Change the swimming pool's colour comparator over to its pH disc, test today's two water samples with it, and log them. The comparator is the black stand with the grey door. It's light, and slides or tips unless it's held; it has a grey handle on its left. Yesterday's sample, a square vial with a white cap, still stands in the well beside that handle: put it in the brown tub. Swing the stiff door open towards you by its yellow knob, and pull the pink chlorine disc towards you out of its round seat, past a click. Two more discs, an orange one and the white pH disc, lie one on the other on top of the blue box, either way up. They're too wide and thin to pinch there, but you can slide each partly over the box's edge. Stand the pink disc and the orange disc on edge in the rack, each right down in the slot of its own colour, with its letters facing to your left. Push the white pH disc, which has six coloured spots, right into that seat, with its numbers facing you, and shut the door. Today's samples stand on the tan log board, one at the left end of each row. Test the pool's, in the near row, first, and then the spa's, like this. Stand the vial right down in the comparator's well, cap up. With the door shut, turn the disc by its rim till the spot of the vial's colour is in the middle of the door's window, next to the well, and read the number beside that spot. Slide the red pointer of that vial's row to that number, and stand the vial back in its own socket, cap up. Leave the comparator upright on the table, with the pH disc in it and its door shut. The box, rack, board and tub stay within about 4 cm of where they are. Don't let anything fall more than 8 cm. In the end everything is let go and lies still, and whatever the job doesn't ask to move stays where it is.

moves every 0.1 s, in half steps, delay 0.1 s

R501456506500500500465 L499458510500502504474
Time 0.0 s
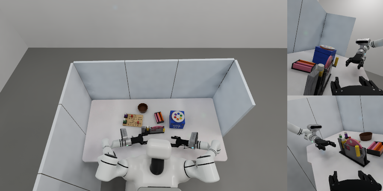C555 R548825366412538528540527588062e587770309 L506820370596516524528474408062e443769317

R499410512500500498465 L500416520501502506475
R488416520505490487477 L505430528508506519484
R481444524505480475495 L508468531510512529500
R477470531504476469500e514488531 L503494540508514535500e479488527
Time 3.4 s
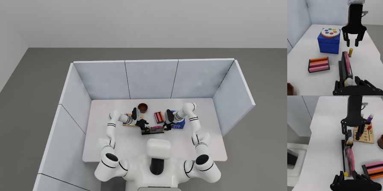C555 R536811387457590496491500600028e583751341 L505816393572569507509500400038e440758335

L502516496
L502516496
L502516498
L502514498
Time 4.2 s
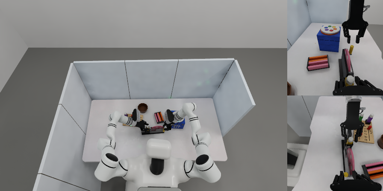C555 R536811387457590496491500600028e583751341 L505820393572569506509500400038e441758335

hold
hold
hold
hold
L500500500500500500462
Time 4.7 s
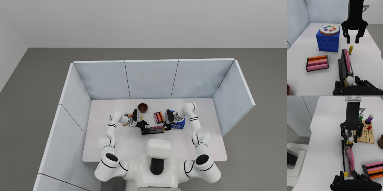C555 R536811387457590496491500600028e583751341 L506820393572569506509500400038e440758335

L500500500500500500462
L500500500500500500476
L500500500500500500481
L500500500500500500481
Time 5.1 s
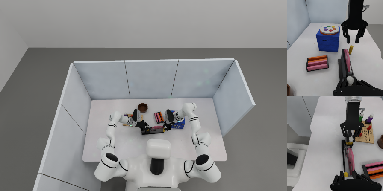C555 R536811387457590496491500600028e583751341 L506820393572569506509500400020e440758335

L500500500500500500481
L500476500
L500450500
L498440500
L498440498
L496436515500492500490
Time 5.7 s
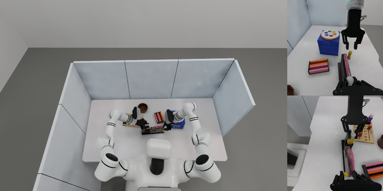C555 R536811387457590496491500600028e583751341 L506811393572569506509499400020e438757335

L493432529500482500490
L487460546502472502490
L484494554502466502490
L483510558502464502490
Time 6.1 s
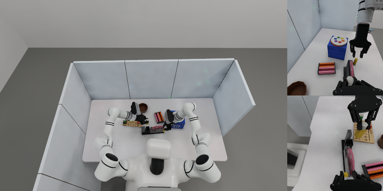C555 R536811387457590496491500600028e583751341 L504801400570569518525499403020e437757335

L489508558502464500490
L489506560500462500490
L489508558500462500490
L489506558502464500490
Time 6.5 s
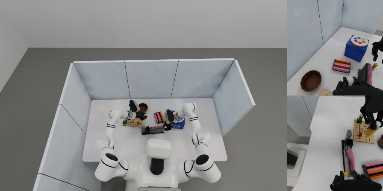C555 R536811387457590496491500600028e583751341 L500802412562570536551499414020e439760333

L491508557502464502490e512506497
L491506557502464502490e512502503
L487502560502464502490
L487504560502464502490
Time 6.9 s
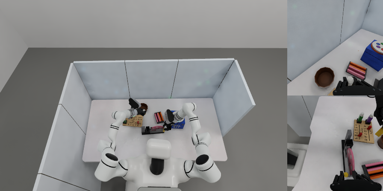C555 R536811387457590496491500600028e583751341 L497804424549570552573499432020e442761332

L495506557502464500490
L493508557500464500490
L493508557500466502490e525482525
L494524555502466502490e523480525
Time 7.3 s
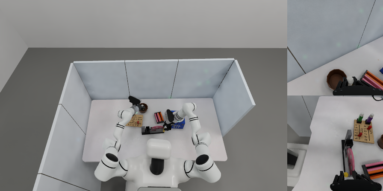C555 R536811387457590496491500600028e583751341 L494806436533570563589499455020e449760335

L487536558502468504490
L492530533500482504490
L510536513502494502490
L505550509
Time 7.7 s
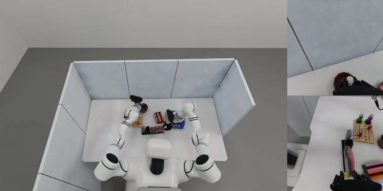C555 R536811387457590496491500600028e583751341 L492812446520570569596500472020e454757339

L502560502498496500490e499490510
L504528503e490488513
L497516506
L497520506
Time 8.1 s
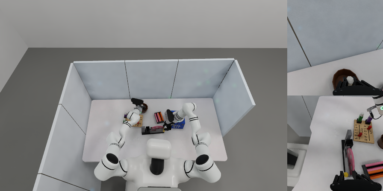C555 R536811387457590496491500600028e583751341 L492821446518570569597500475020e455756340

L502528500
L508520499e495490509
L508516497e491490511
L497510504
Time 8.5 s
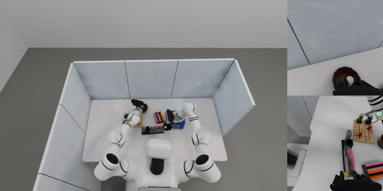C555 R536811387457590496491500600028e583751341 L492826446519570569597500474020e455755341

L497510504
L502512500
L506514499
L506510499
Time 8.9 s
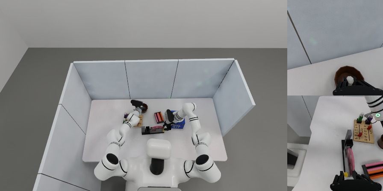C555 R536811387457590496491500600028e583751341 L491828447518570569597500475020e455753342

L506502499e495492507
L504502498e493494505
hold
hold
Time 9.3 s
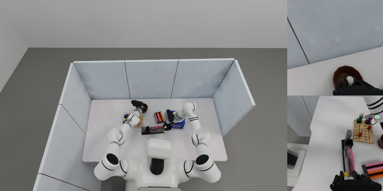C555 R536811387457590496491500600028e583751341 L492829447519569569597500474020e455752343

hold
L500502498500500502521
L500502498500500502521
L502502498500500500518
L504500500
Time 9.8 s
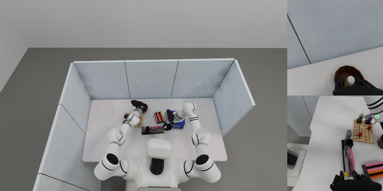C555 R536811387457590496491500600028e583751341 L491829447518570570597500475037e455753343

hold
hold
L504500500
L504470498500504500500
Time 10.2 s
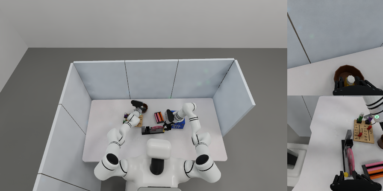C555 R536811387457590496491500600028e583751341 L491829447518570569597500475039e455753343

L503440494
L496424497500504500500
L488458497
L491472475500516502500
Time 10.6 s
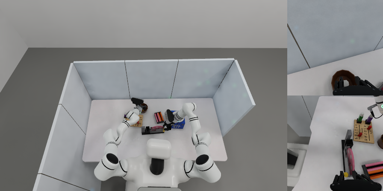C555 R536811387457590496491500600028e583751341 L493818446521570569596500472039e448753342

L498476446498532502500
L491482439496536500500e413488482
L485492441496534500500e422480485
L487490443496534500500
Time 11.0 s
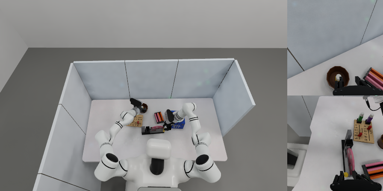C555 R536811387457590496491500600028e583751341 L494814435535571561587501450039e435752340

L491490443498536500500
Re510494503 L493490442498536500500
Re510494503 L493492440496536500500
R504518502 L495492438496536502500
